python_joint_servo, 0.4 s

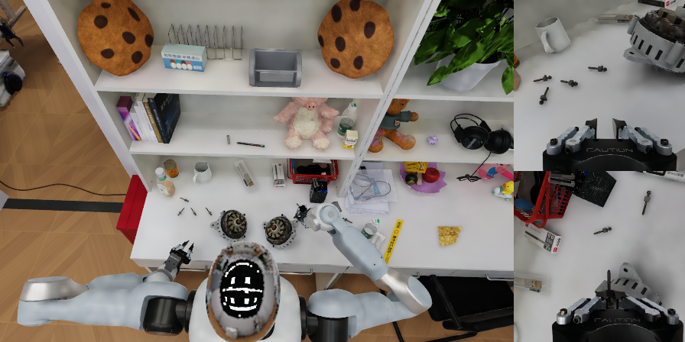R joints -37 34 -4 123 149 16 78, 453 -178 173, 43 23 -88, -76 -44 -48, 10. L joints 66 -4 35 -124 -48 -8 -37, 353 286 52, 79 -17 -59, -38 -89 -25, 22. Camera -143 -26 1368, 57 2 -82, 5 -100 1
right.servo_j([-0.651, 0.593, -0.067, 2.142, 2.595, 0.284, 1.361])
right.gripper.move(0.010)
left.servo_j([1.159, -0.065, 0.619, -2.165, -0.839, -0.141, -0.643])
left.gripper.move(0.022)

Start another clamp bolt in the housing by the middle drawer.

right.servo_j([-0.776, 0.598, 0.004, 2.274, 2.691, 0.604, 1.268])
right.gripper.move(0.000)
left.servo_j([1.102, -0.192, 0.558, -2.146, -1.023, -0.101, -0.747])
left.gripper.move(0.023)
